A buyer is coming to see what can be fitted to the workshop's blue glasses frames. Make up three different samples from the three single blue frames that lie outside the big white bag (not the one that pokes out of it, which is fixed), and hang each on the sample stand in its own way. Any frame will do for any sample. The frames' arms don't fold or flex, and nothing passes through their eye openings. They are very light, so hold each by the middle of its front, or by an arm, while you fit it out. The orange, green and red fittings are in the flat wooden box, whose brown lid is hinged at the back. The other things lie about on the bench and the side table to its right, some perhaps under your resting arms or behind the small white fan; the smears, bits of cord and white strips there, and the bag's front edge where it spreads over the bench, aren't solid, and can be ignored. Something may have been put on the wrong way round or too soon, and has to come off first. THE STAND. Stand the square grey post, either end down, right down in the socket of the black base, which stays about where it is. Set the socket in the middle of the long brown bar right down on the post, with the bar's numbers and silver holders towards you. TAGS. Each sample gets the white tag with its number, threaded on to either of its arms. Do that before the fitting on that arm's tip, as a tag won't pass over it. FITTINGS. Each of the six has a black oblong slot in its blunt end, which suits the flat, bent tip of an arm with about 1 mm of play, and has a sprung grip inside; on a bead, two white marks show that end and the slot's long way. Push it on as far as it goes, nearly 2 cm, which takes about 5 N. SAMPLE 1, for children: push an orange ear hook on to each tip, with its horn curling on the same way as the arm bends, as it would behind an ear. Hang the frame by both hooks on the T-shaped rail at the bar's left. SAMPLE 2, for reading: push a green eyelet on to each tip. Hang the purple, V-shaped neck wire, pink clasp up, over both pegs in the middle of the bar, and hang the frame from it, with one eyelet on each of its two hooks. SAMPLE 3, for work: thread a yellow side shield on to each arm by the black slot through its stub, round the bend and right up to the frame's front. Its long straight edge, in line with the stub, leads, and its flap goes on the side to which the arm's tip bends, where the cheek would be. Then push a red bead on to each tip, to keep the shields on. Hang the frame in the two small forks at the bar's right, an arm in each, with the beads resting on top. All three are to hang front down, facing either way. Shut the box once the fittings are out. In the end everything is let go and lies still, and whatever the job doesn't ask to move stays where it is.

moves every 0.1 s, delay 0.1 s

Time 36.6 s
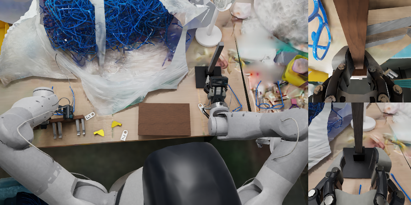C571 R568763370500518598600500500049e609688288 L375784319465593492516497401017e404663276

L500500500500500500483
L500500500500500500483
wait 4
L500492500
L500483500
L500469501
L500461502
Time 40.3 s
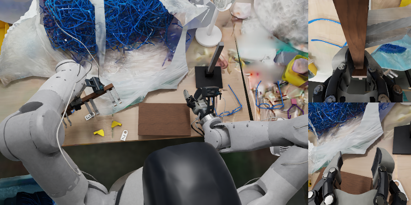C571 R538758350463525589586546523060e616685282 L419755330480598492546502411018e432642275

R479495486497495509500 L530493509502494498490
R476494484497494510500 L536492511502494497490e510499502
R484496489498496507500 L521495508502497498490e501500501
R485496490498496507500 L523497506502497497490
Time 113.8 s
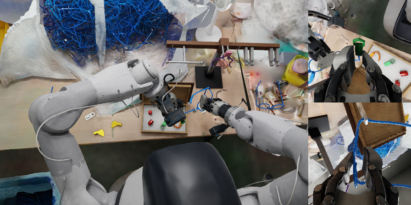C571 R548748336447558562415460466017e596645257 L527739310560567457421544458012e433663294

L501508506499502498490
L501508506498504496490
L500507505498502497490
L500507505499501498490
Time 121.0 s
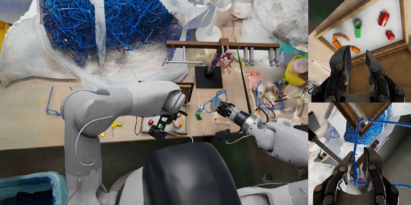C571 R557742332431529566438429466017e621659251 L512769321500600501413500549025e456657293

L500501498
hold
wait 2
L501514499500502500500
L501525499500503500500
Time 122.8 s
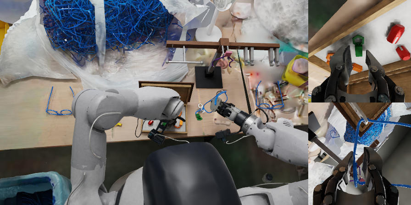C571 R557742332431529566438429466017e621659251 L512785320500600500415500553025e460667298

L500502499
hold
hold
L501501500500500500474
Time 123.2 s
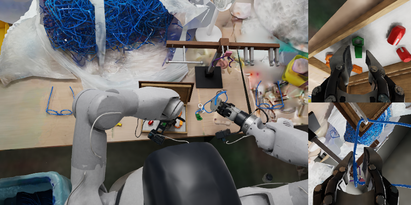C571 R557742332431529566438429466017e621659251 L512786320500600500415500553025e461667298

L501501500500500500474
L501501500500500500487
L500501500500500500488
L500501500500500500488
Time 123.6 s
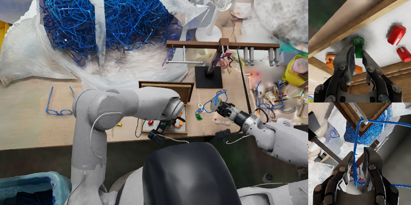C571 R557742332431529566438429466017e621659251 L512786320500600500415500553012e460666298

L500501499500500500488
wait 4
L500486499
L500471499
L501460503
L500472504
L494475499500500498490
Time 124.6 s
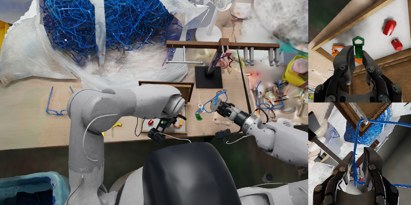C571 R557742332431529566438429466017e621659251 L512776319500600500415500553012e458661295

L486471492499499497490
L484466492499498496490
L491478494
L488481493499499497490
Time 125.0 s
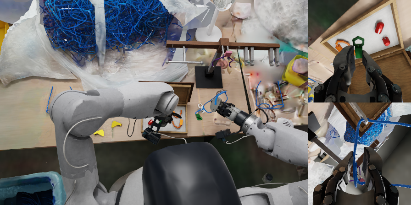C571 R557742332431529566438429466017e621659251 L507766317503600498415504552012e449654291

L482477487497498496490
L478473487497497496490e460489484
Re504503497 L485481491498498497490e472494489
Re504503497 L488480490498498496490
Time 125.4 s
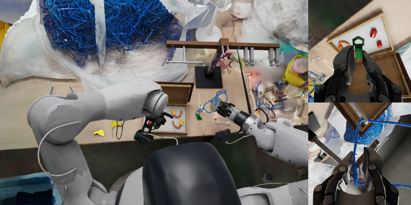C571 R557742332431529566438429466017e621659251 L501758312508600494414509549012e439650287

L485475486497497494490
L482471486496496493490
L488480491497498496490
L491479491498497495490
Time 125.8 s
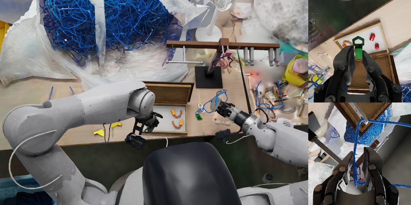C571 R557742332431529566438429466017e622660250 L495749306516598489413519545012e425647279

L489473486496496493490
L487468485495496491490e460506475
L492478491497497494490e472507484
L497477491497496493490
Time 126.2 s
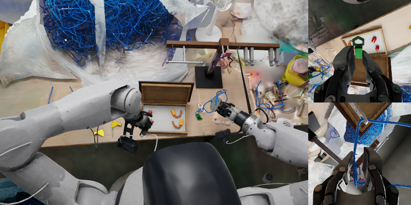C571 R557742332431529566438429466017e622660250 L490739301525595484413529539012e414648271

L498470486495495491490
L497468487495495490490
L505468489494494489490
L513468490493493487490
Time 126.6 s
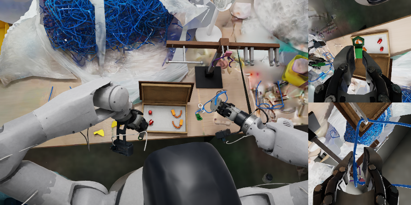C571 R557742332431529566438429466017e622660250 L490728295538590479415543529012e405651265

L511477495496496491490e487511495
R486504502502499504490 L516482499496496492490e494509503
R471507503504498508490 L526483499494495489490
R467509502504498509490 L525484500494495490490
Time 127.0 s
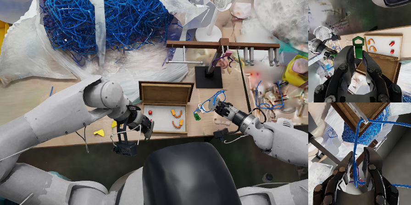C571 R554743333429525566441429463017e624663252 L497719293553581475420558519012e401655263

R471507500503499509490 L528489502495496491490
R474505499502500510490 L533493504495496491490
R474504498502500511490 L535495504495496491490
R483503499501500507490 L522497503497498495490e506506515
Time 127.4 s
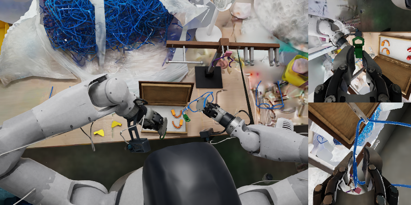C571 R542744333426511567451424458017e628675261 L510714294566570473429570508012e404655268

R487503498501500507490 L522499503497499496490e508507517
R486500499502502509490e504525511 L531499506497497493490
R484501497501502510490 L536502506497497493490
R489501497500501507490 L523502504497499496490
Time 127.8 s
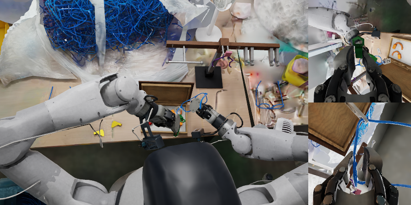C571 R536744333427500568459420456017e629684267 L521714296573563473435576502012e408657275

R491501497500501507490 L522504505498500497490
R492499498501502508490 L526504508498499496490
R492500497500502508490 L525506506498499497490e515510519
R494501498500502506490 L520505506499499498490e511511516
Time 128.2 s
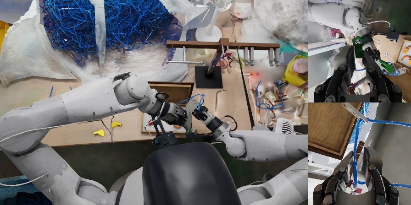C571 R533743332429491570467416456017e629691271 L531716298576559472439579499012e415658282

R495501498500501505490 L516503504499499498490
R496501498500501505490 L510502507
R497500498500502505490 L505502509
R497500498499502505490 L503501509
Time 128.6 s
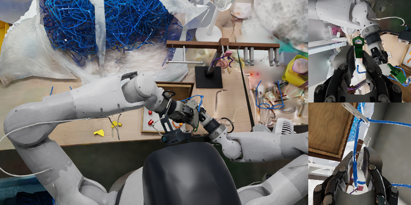C571 R532743332432485571472415456017e628695274 L537717301578557473440580497012e418661287

R497500498499501504490e492501510 L503501507
R497500498500501504490e491499511 L503501506
R497502497500501503490 L502501506
R498502498499501503490 L502501506
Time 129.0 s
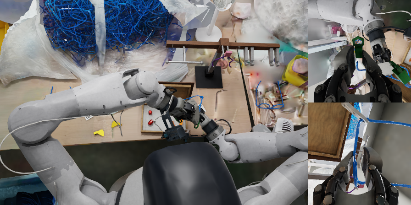C571 R531742331435481573476413456017e625697277 L538717304578557473440580497012e420661288

R497501499499501503490 L502502506
R498501499 L501501504
R499501499
Re497497503
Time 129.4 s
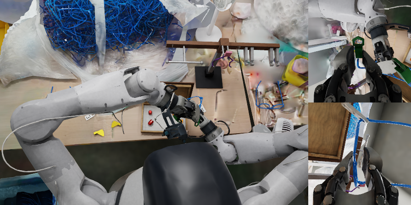C571 R530742331436480574479412457017e625698278 L538718305578557473440580497012e421662289

Re497498503
hold
hold
hold
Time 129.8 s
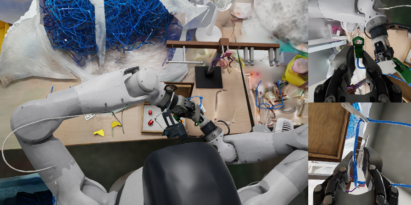C571 R530742331436479574479412457017e624698278 L538718305578557473440580497012e421662289

hold
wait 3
L503501503
L505502506500500501490
L504502507
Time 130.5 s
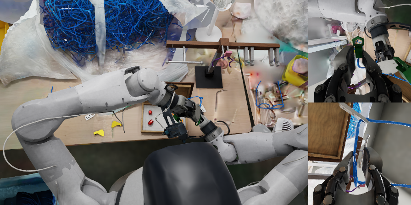C571 R530742331436480574479412457017e624698278 L539718306578557473440580497012e422662289

L502502507
L502502508497501501490
L503502509494503502490
L502502508496501501490
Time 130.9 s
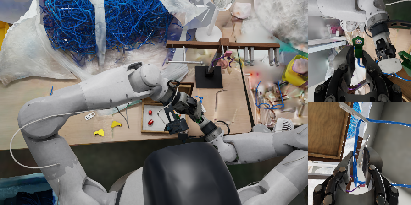C571 R530742331436480574479412457017e624698278 L540719308577557471440580497012e425662291

R498500499 L502502509497500501490
R498499499 L502502508496500501490
L502503508496500501490
L501502506
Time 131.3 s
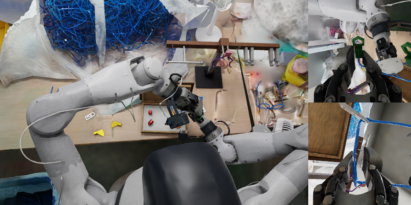C571 R531742331436480574478412458017e624698278 L541719311575556464438578493012e429664294

L501502507498499501490
L501501507
L502501508498499501490
L501501505
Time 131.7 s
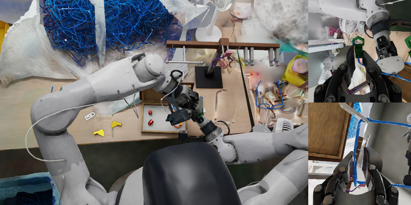C571 R531742331436480574479412458017e624698278 L542719313575555463438578491012e431665295

L501501503
L500500502
L500500502
L500501502
L500501502
L500500502
L500500502
L500500502
L500500502
L500501502
L500501502
L500500502
L500500502500499500515
L500500502500499500515
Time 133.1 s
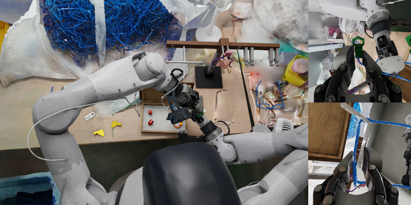C571 R530742331436480574479412458017e624698278 L542719313574555462437577489013e431665295

L500500501500500500511
R503502502 L499500499
R503502502
R502501502
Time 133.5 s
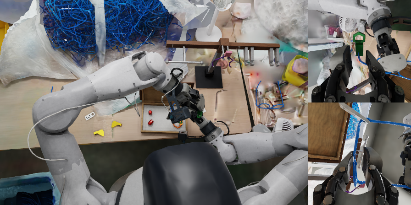C571 R530742331435479574479412457017e624698278 L542719314575555463437577489025e431665295

R502501502
R502502501 L490494504
R502501501 L481487509
R502501501 L477482515
R502501501 L478480514
R502501502 L487487509
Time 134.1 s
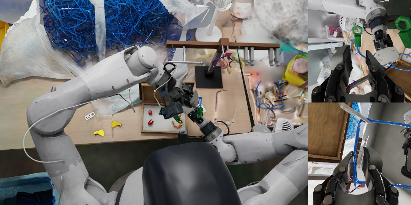C571 R530742331436479574479412457017e624698278 L535715317574555462437577489025e428664294

R502501502 L496494504
R502501501
R502501501
R501501501
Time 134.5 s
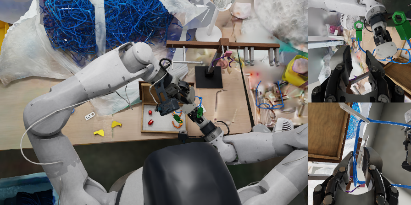C571 R530742331436479574479412457017e624698278 L533713319575555463437577489025e427664293

R501501501
R501501501
R501501501
R501501501
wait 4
R514507500495501500490 L506499514501496501519
R527514499490502501490 L513499528501493502519
R533515499489503501490 L517498533502492502512
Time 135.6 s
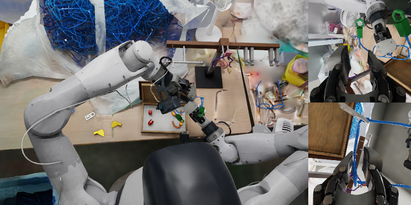C571 R534744331436483575479410462017e625697276 L534712322575556466437577487037e428663293

R520508499493502500490 L511500520501495501500
R518506500493502500490 L510500520500495501500
R521509499490502501490 L514500528500493502500
R526510499489503501490 L517500534501491502500
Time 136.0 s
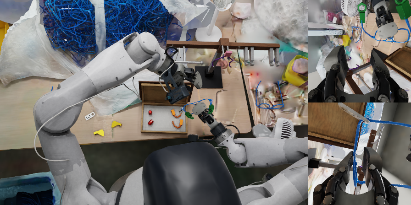C571 R542749331438492578478406473017e630693270 L538711331576558472436575484044e433663295

R515505499494502501490e510496482 L511501521501495501500e511509507
R514504499494502501490e510497481 L510501520501495501500e512511507
R518506499490502501490 L515499528500493501500
R521506499489503501490 L518498533501492502500
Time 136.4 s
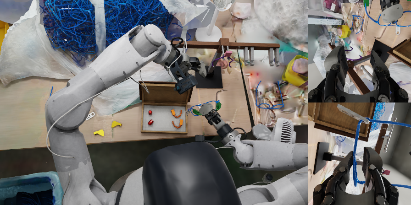C571 R551753331442504581479403489017e633690263 L543711344577561482436574478044e441666298

R512502499494502500490e506495483 L511500520500495501500
R510502499494501500490e508497481 L510501521500495501500
R515503500490503502490 L513501529501492502500
R517504500490503501490 L517500533501491502500
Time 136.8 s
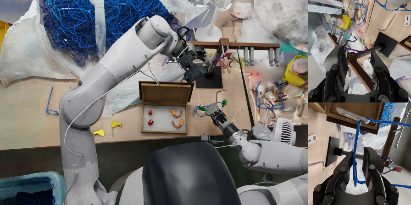C571 R556756331444513582479402501017e635686257 L547710352577563488437573474044e448668299

R509501499495501500490e502493487 L511501520500495501500
R512502499491502501490e501489484 L504503507
R517504499485503502490 L500503502
R518502499484503500490 L501503500
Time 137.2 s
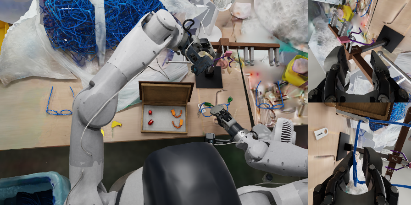C571 R563759330447527580481404520017e634679252 L552709361576564495438572470044e457671300

R517502499484504500490 L501503500
R513499499484504501490 L501503499
R511498500484503501490 L501503499
R507495501484503501490 L501503499
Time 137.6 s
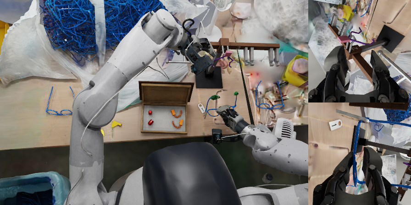C571 R570761330452548573484413546017e629668247 L551709361576564495438572470044e457671300

R507494502484504501490 L501503500
R502491502485503501490 L501503500
R501490503484503501490 L501503500
R497488503484503501490e493491497 L501503499
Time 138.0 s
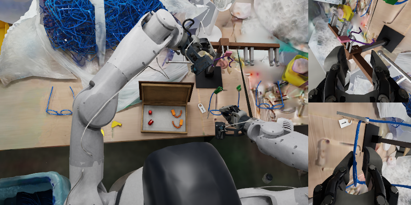C571 R572761329455565561489428569017e626661244 L551709361576564495438572470044e457671300

R495487504485503501490e493492500 L501503499
R491485503485503501490 L501503499
R490484503484503501490 L501503500
R487486507487503500490 L501503500
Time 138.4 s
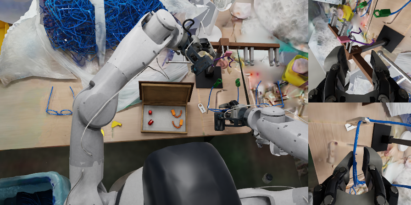C571 R570757329457578544495449586017e621657245 L551709361576564495438572470044e457671300

R487488511491502500490 L501503500
R488491509493501500490 L501503499
R494497510497500500490 L501503499
R498501510e501504509 L501503499
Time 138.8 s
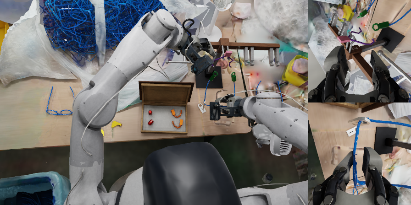C571 R566753332458584535498461592017e616654250 L551709361576564495438572470044e457671300

R500502508 L501503500
R499501508 L501503500
R499501507 L501503500
R499501506 L501503499
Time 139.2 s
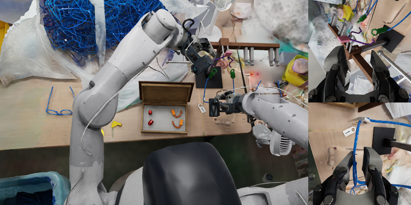C571 R566754335458584534498461592017e616655253 L551709361576564495438572470044e457671300

R499501506 L501503499
R499501505 L501502499
R499500503 L501502500
L501502500
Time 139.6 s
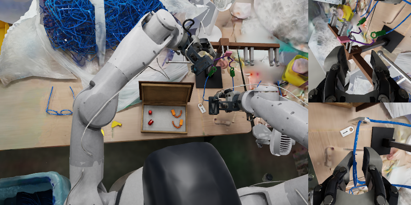C571 R566755337458584534498461592017e615655255 L552709361576564495438572470044e457671300

L500502499
L500502499
hold
hold
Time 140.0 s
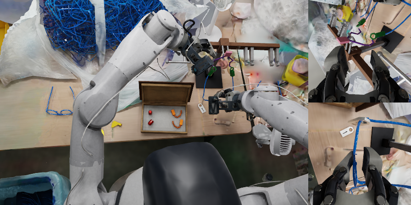C571 R566755337458584534498461592017e615655255 L552710361576564495437572470044e457671300

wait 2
R500498502498500500490
R500496504497501499490
R500498508
R500502508
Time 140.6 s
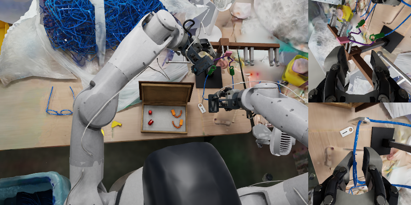C571 R565754338458585532498463593017e614655256 L552710361576564495437572470044e457671300

R500503504
R500503503
R500503504
R500503504
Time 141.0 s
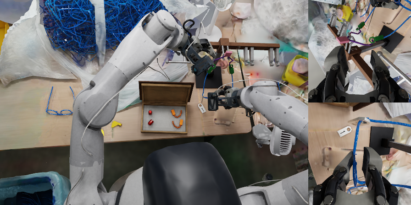C571 R566755340459585532498464593017e613655258 L552710361576564495437572469044e457671300

R500503504501500500490
R500504505
R499504504
R500502503
